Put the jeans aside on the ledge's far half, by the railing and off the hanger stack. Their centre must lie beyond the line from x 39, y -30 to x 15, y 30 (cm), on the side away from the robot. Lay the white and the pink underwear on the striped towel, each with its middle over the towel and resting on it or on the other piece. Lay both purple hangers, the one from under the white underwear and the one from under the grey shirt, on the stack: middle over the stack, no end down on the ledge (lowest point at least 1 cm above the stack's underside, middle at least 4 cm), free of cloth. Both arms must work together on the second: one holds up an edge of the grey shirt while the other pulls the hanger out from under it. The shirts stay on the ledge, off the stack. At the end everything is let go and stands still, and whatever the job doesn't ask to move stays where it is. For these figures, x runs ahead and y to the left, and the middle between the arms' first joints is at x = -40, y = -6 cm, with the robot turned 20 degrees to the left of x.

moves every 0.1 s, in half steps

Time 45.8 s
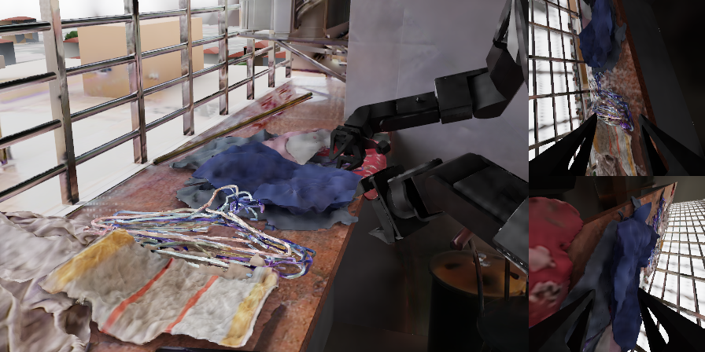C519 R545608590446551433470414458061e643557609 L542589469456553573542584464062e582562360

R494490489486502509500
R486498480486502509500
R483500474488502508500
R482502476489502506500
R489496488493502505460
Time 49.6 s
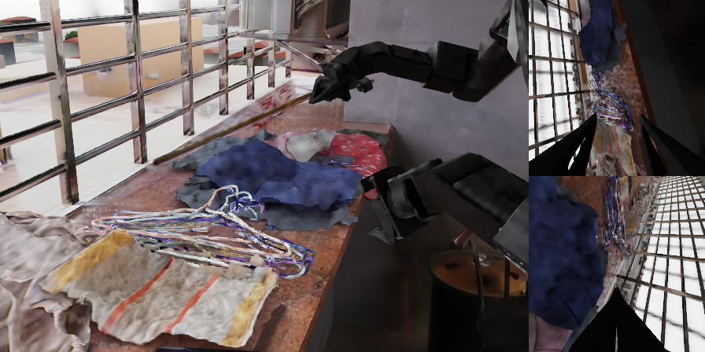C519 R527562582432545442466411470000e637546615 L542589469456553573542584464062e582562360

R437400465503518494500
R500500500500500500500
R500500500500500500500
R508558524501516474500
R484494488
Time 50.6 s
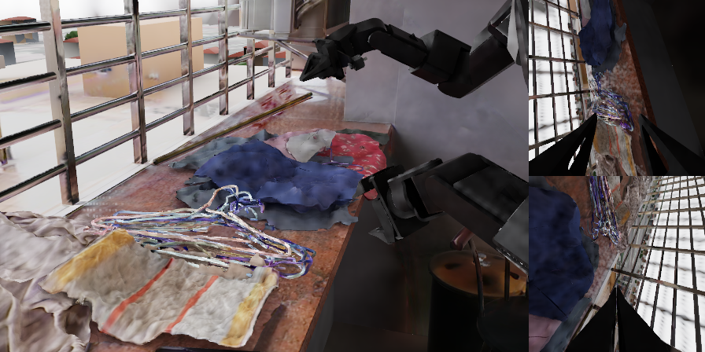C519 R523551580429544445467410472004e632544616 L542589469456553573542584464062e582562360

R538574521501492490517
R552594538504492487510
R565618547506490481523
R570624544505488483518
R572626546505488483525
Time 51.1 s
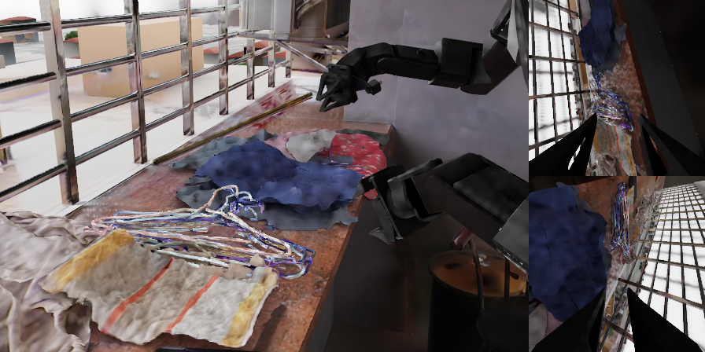C519 R536570585439548437469412464034e642543616 L542589469456553573542584464062e582562360

R572630548506490481517
R562632542503492484519
R554636538502494486511
R540636528501500484509
R526632516498502487500
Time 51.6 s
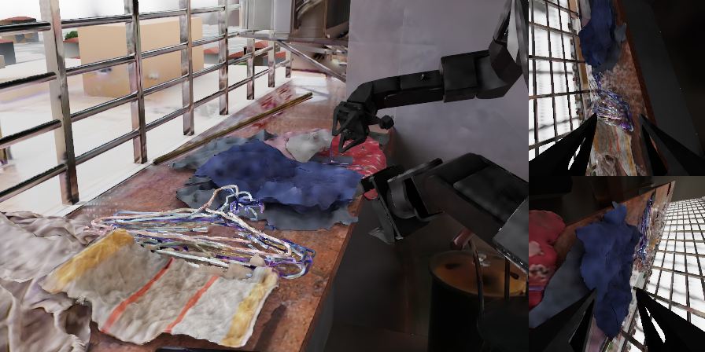C519 R547595592447553433467415459057e646545614 L542589469456553573542584464062e582562360

R519604503500500492500
R516582506500504492500
R513548506501502493500
R512534505501502493500
R510524501501502493500
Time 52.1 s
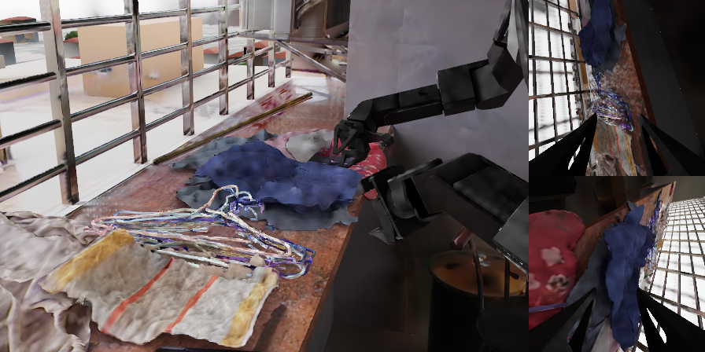C519 R548605592448553433466415459058e645551612 L542589469456553573542584464062e582562360

R511522499501500493500
R511520499
R510520498
R507516501
R506512500
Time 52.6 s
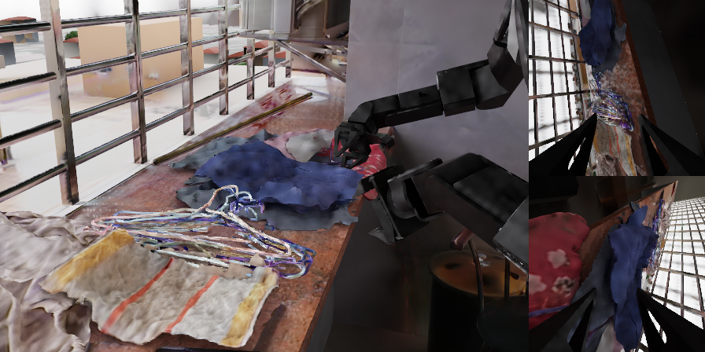C519 R549607593449554434464416459058e645551612 L542589469456553573542584464062e582562360

R504508498
R504506498
hold
hold
hold
hold
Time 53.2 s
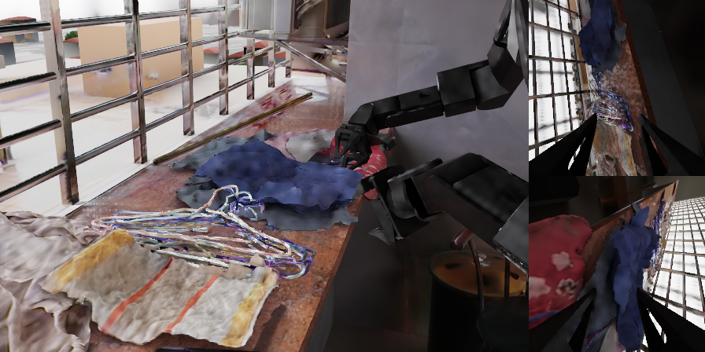C519 R549608592449555434464416459058e645551612 L542589469456553573542584464062e582562360

hold
R494498495495500506500
R490496491491500513500
R484496485485502516500
R479494484484504515500
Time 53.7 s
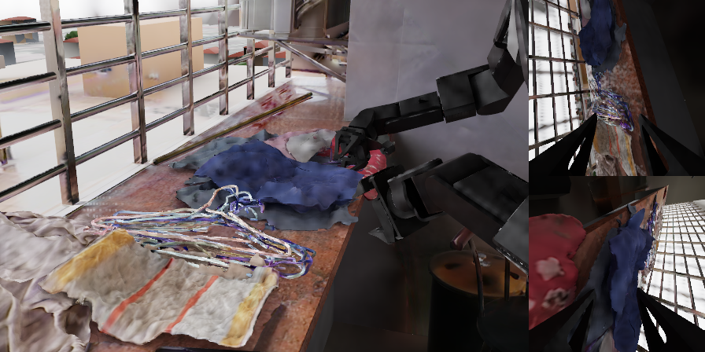C519 R548608589446547430471412463058e644554610 L542589469456553573542584464062e582562360

R474494482485504514500
R472494475486502512500
R478494477489502509500
R485492487493502505500
R491490495
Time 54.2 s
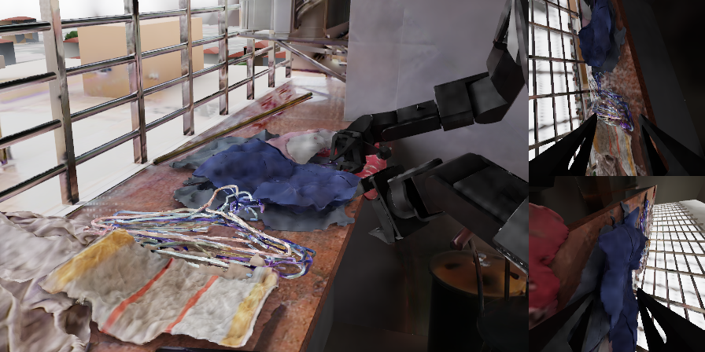C519 R544608586443539428475408470058e643559608 L542589469456553573542584464062e582562360

R493490496
R493490496
R493490496
R493492496
R494494497
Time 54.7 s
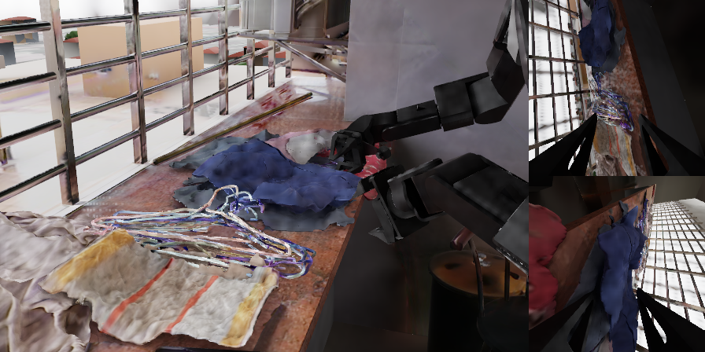C519 R544608586442538428475408471058e643559608 L542589469456553573542584464062e582562360

R496494496
R497494497
R497496497
R497496497
R500498497
R499496499
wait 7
R501496501496500504500
R502492504492500509500
R503494508488502511493
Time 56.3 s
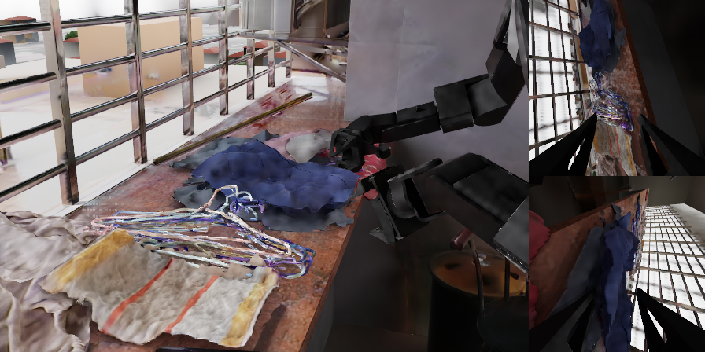C519 R543605584442531425482405475058e642561607 L542589469456553573542584464062e582562360

R505500518486504509493
R507508519488506505493
R504512514489506503500
R505514512496504502500
R506514514
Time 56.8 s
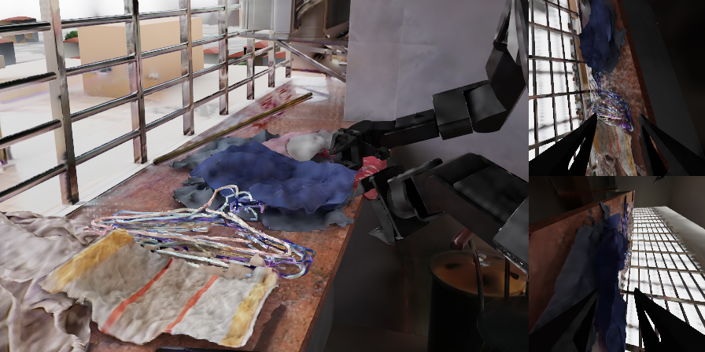C519 R542603584440520422489402484051e642564605 L542589469456553573542584464062e582562360

R508514515
R508512515
R508512515
R508512515
R508512515
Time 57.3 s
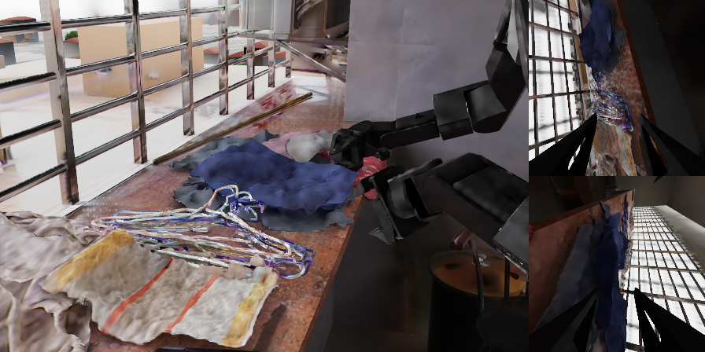C519 R543604584440520423488402484051e642564605 L542589469456553573542584464062e582562360

R506510511
R505504507
R503502503
hold
hold
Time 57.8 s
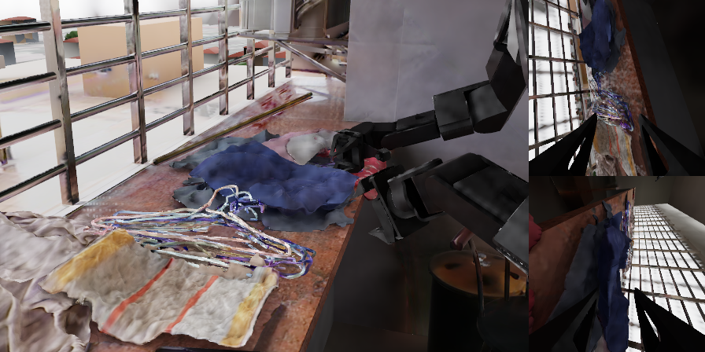C519 R543605585439520423487402484051e642564605 L542589469456553573542584464062e582562360

hold
hold
hold
hold
hold
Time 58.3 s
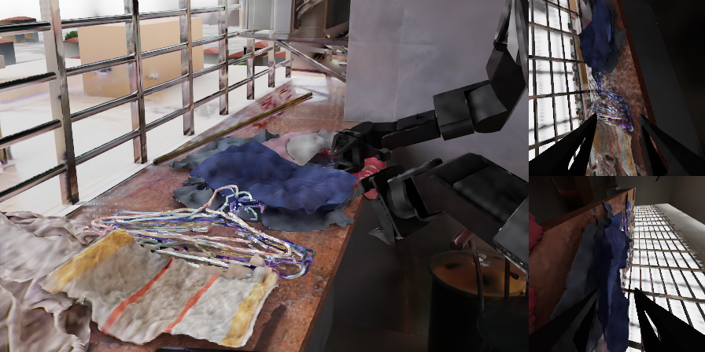C519 R543605585439521424487402484051e642564605 L542589469456553573542584464062e582562360

hold
R494498495497500500500
R489498488
R486496482495500503500
R483494477495498506500
R485496478496498504500
R486496482
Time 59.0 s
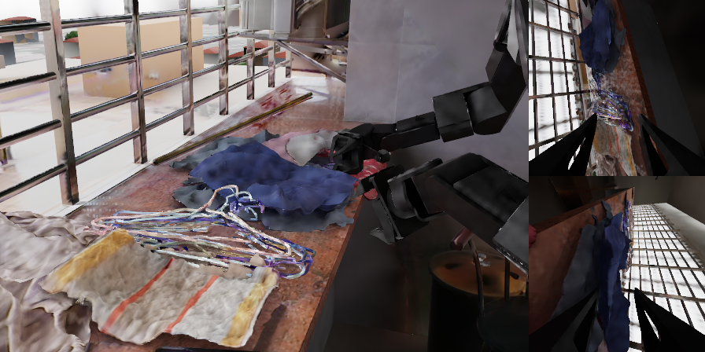C519 R542605584439520424487402485051e642565604 L542589469456553573542584464062e582562360

R490494491
R490494491
R490494491
R490494491
R490492491
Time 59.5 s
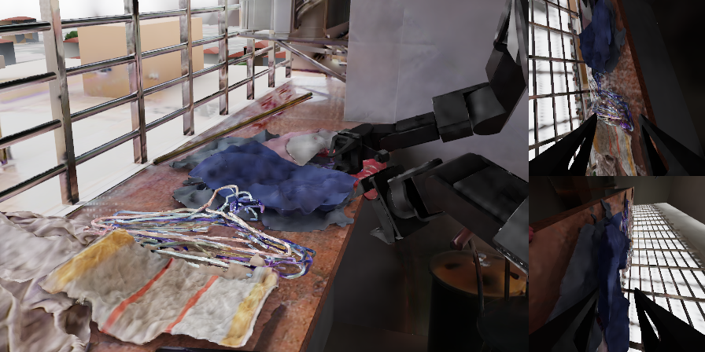C519 R542605584438519424488402486051e641565604 L542589469456553573542584464062e582562360

R493494493
R496498496
R497498497
R498498496
hold
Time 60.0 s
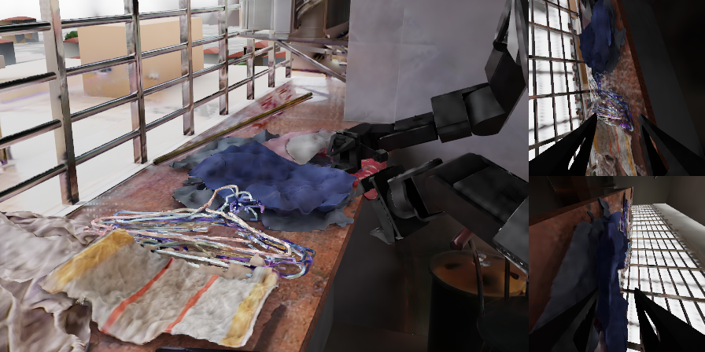C519 R541604583438518423488402486051e640566604 L542589469456553573542584464062e582562360

hold
hold
R492500500
R482500505
R471500511
R470504516
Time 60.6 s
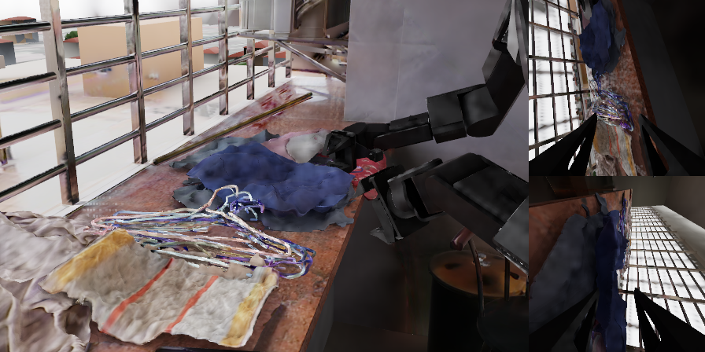C519 R537604583439518422490402486051e638566604 L542589469456553573542584464062e582562360

R482508514504504496490
R493510507508504491490
R502510504514500488482
R503504503516498488487
R502496507516500491484
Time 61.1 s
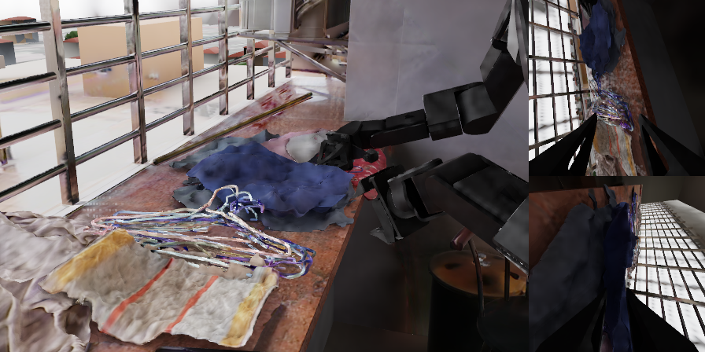C519 R535607583440527425482404480028e636565605 L542589469456553573542584464062e582562360

R503496505515498492492
R503496505510498495476
R502496507504500498480
R503498508501500499487
R503498508501500499487
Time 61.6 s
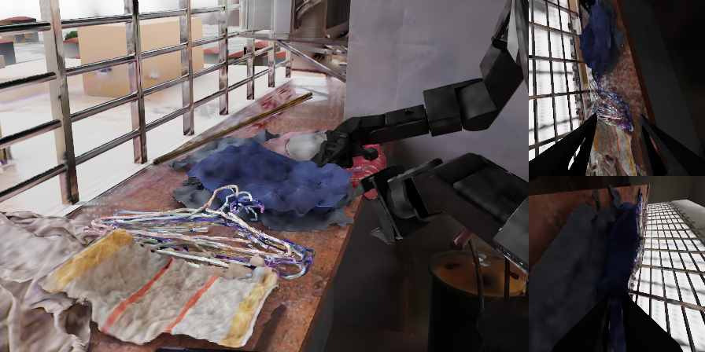C519 R535607583441534426478406474013e636563606 L542589469456553573542584464062e582562360

R503498508503500500487
R502482507504502498490
R500468506507502495490
R499440501510498495490
R494422500512498495490
R493424499511498499490
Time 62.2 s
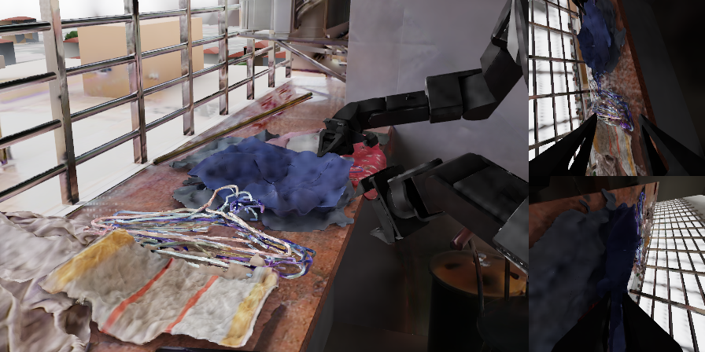C519 R535600583444542429471409469013e637557610 L542589469456553573542584464062e582562360

R496436496507498501490
R497466500
R500480503
R500490506
R500490506
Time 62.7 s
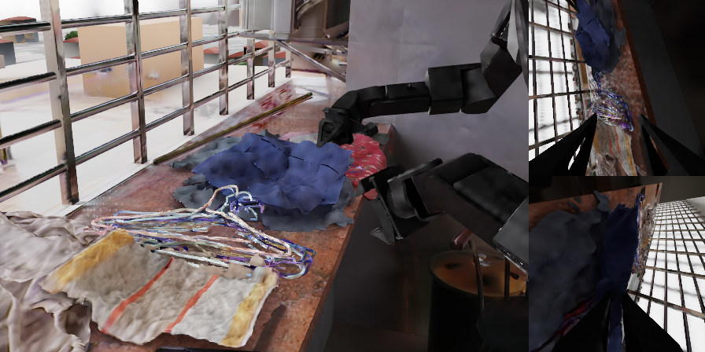C519 R535593582445545430471411466013e637554612 L542589469456553573542584464062e582562360

R500490506
R500490506
R499492504
R499494504
R499494504
R499494504
R497496503
R497496503
R499496501
hold
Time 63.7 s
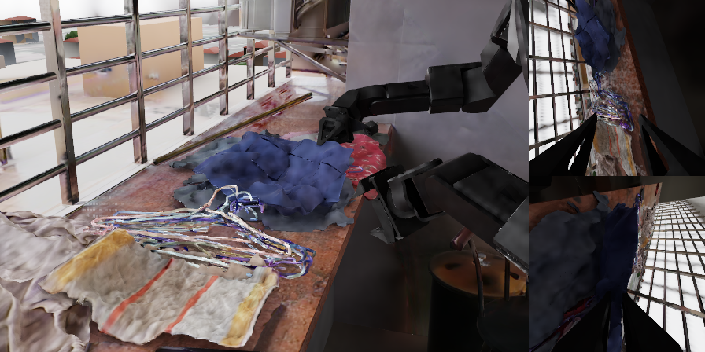C519 R535593582445544430472410466013e638553612 L542589469456553573542584464062e582562360

hold
hold
hold
R491482498501502499490
R483464495501506499490
R470428492504508501490
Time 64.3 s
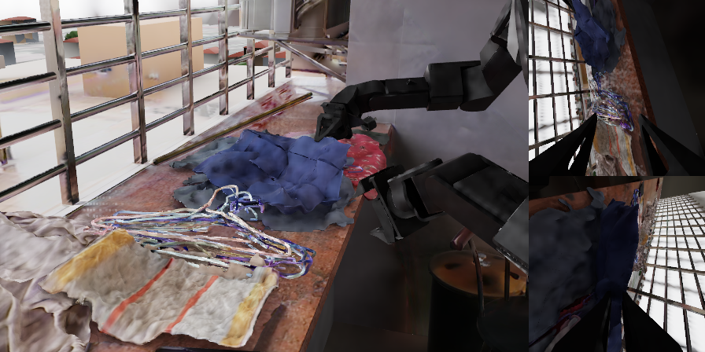C519 R533589582443546432468411467013e636552612 L542589469456553573542584464062e582562360

R464410489506510500490
R458394484506510503490
R458392481504510504490
R461394478504508501490
R459396477504508501490
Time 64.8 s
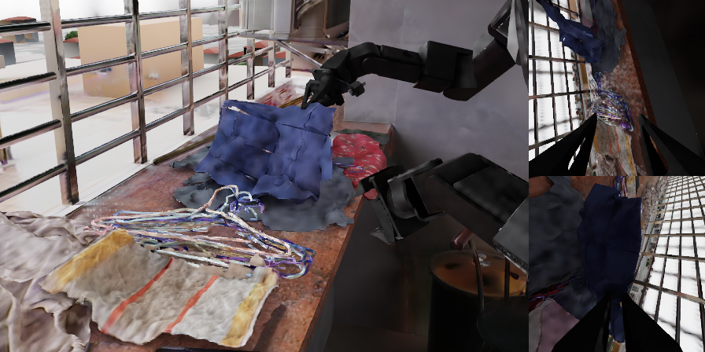C519 R524567581437552442459415468013e629546615 L542589469456553573542584464062e582562360

R448394475504512504490
R440400468503512505490
R427408464503518505490
R417414466502524504490
R403428464499528507490
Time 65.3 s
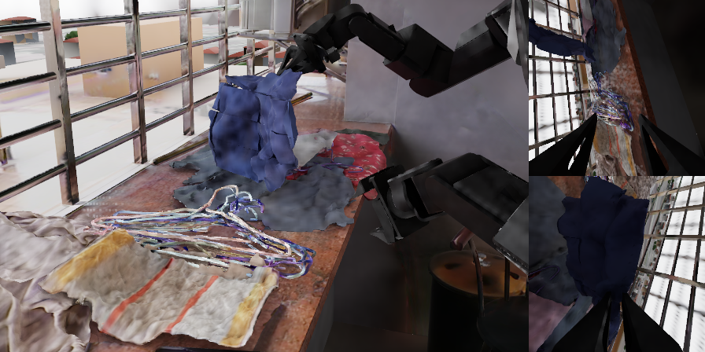C519 R507547577427555460452416473013e609545612 L542589469456553573542584464062e582562360

R392440468498534509490
R382464470496540507490
R376476467496542507490
R375490466495544506490
R375496466493544507490
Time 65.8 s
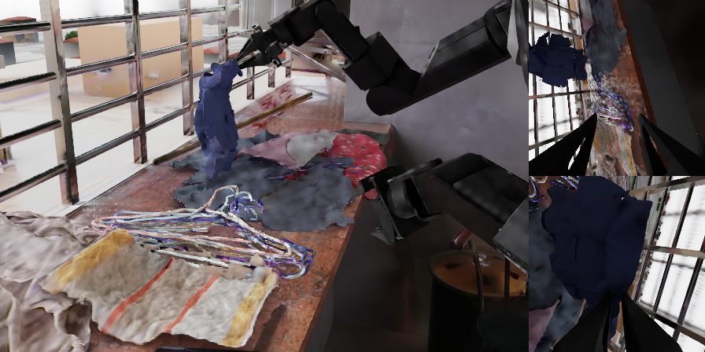C519 R479542573414551494450414493013e580554593 L542589469456553573542584464062e582562360

R379516467495544506490e404518395
R385534467495542503490e418508400
R413574471496530499490
R436604469497522500490
R473632476500510497490
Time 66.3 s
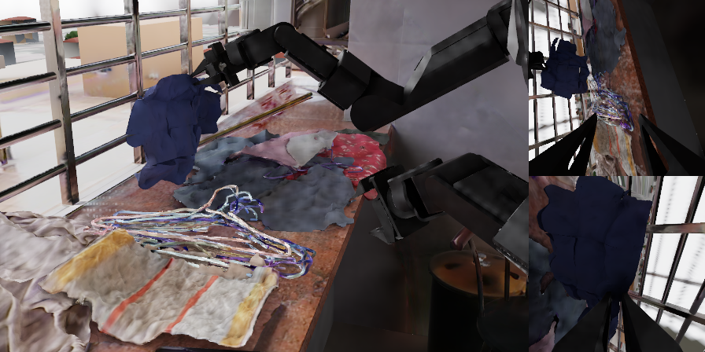C519 R457552569412543519459410511013e566560573 L542589469456553573542584464062e582562360

R498658482501502490490
R512680489502500486490
R521704500503502481490
R530722505501504474490
R536744511502504467490
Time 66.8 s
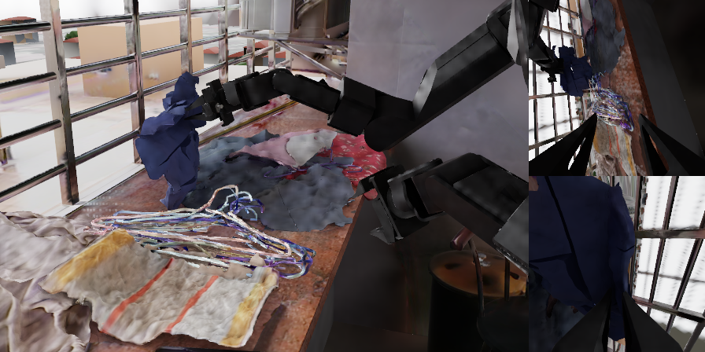C519 R455572567408536518466407511012e572569570 L542589469456553573542584464062e582562360

R540738509499504462490
R541716496498500458490
R542694489498500458490e511516491
R540658488498500463493
R522584487500496479530
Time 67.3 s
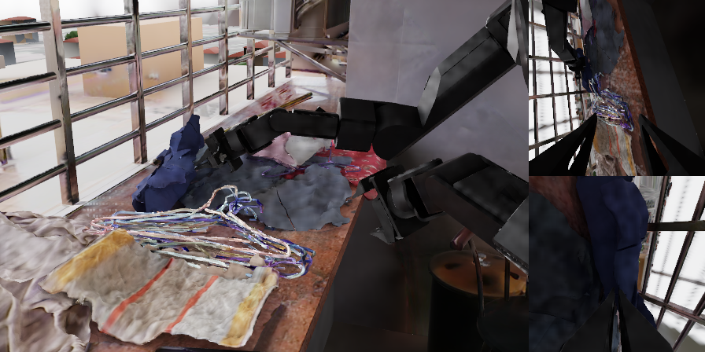C519 R459601569417552520450414514005e575573569 L542589469456553573542584464062e582562360

R518560486501496484530
R510536482501496490528
R509530481501496493509
R508528483501496493500
R509530481501496493500
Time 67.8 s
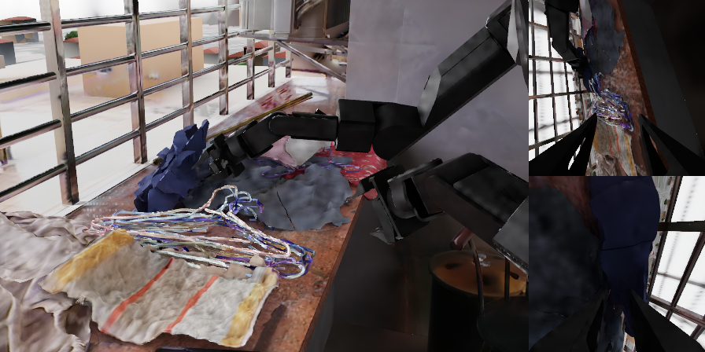C519 R460606569419556519446417514034e574573569 L542589469456553573542584464062e582562360

R506524487
R505516491
R505512491
R502510491
R502508491
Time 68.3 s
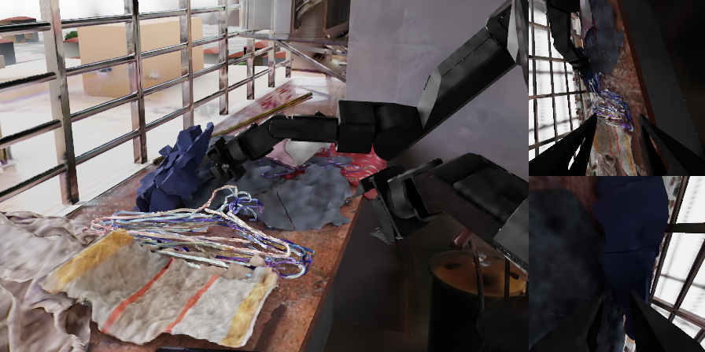C519 R461608568420557519444418513034e574573569 L542589469456553573542584464062e582562360

R503504494
hold
hold
R499496501
hold
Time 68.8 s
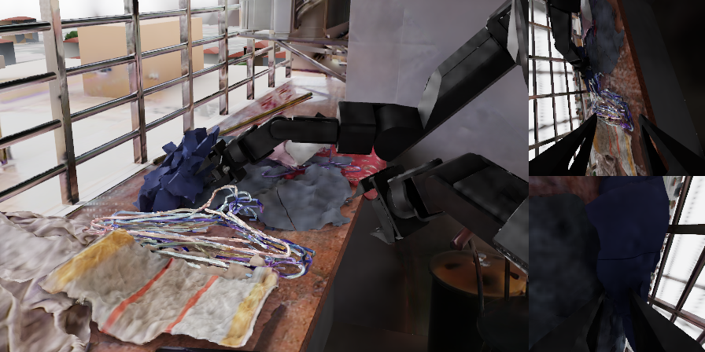C519 R461609567421558519444419513034e575574568 L542589469456553573542584464062e582562360

hold
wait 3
R513488498
R529476494
R553456489
R572444495
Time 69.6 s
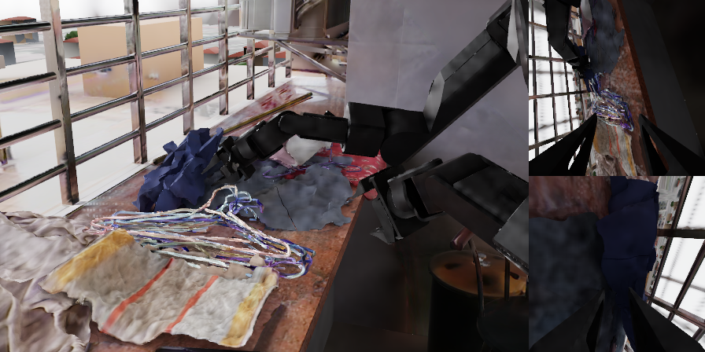C519 R469605564422560518441420512034e580577570 L542589469456553573542584464062e582562360

R582440528499504504500
R587444556499506504500
R591454590499510501507
R593466603499512499507
R592472607499512499508
